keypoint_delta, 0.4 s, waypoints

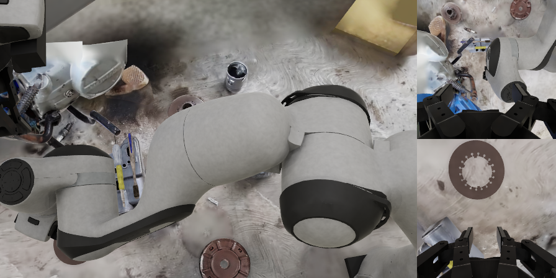R -290 927 233, 0 99 17, -93 -6 37, 36. L -246 498 261, 0 100 0, 15 0 -99, 85. Camera 1019, 0 93 38, 100 0 0

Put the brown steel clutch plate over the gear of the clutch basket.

R451533471488500449512507472
